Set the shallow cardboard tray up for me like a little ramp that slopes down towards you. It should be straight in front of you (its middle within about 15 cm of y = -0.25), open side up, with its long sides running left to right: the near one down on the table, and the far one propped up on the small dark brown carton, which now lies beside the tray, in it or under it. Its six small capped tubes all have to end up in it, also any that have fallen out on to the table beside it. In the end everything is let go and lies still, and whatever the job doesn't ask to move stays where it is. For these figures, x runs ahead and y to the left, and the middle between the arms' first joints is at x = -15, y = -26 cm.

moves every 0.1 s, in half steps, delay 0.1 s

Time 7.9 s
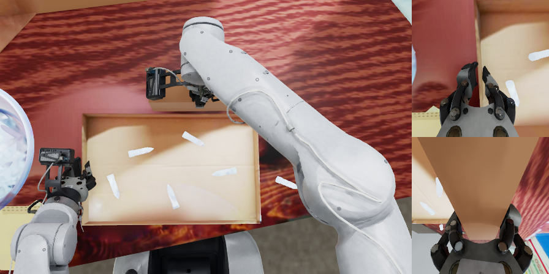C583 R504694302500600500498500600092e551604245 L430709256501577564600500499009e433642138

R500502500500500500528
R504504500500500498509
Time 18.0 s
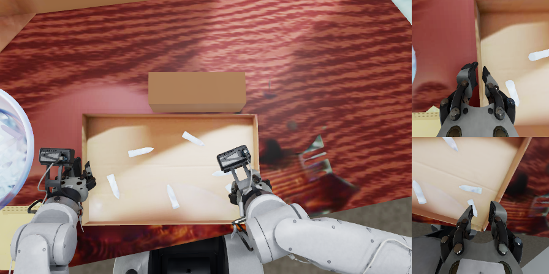C583 R535695251493592539596496528036e612627200 L430709256501577564600500499009e433642138

R543500587517546511500
R530500568514534507500
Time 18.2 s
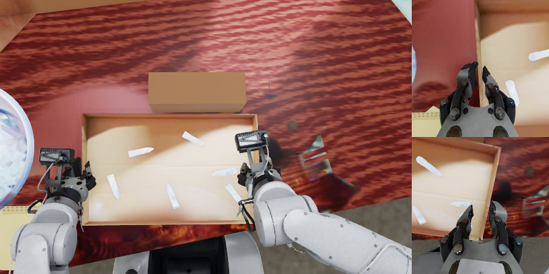C583 R540694261497589546599498511036e610633193 L430709256501577564600500499009e433642138

R517500545510524507500e468540468
R503502518504512504500
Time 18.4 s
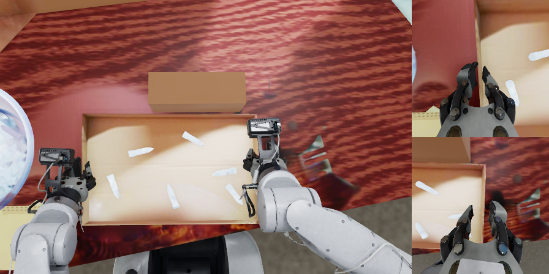C583 R542694265499587549600499504036e608636190 L430709256501577564600500499009e433642138

R498502504
R496502498
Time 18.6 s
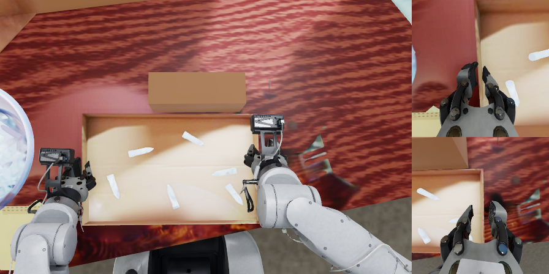C583 R543694266500586550600500501036e606638189 L430709256501577564600500499009e433642138

hold
hold
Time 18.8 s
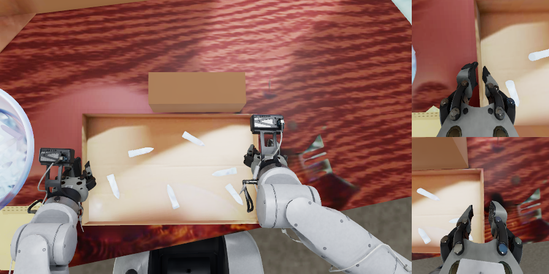C583 R543694266500586550600500501036e606638189 L430709256501577564600500499009e433642138

R498526502
R498550504500498502500
R498560500
